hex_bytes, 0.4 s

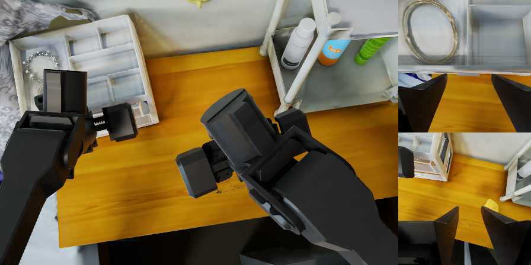R 50 542 151, -20 85 48, 92 -1 39, 34. L -208 644 209, -11 89 44, 97 0 24, 69. Camera 754, 0 96 29, 100 0 0

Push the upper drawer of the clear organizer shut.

8008008008008008009A8731808765801806801026
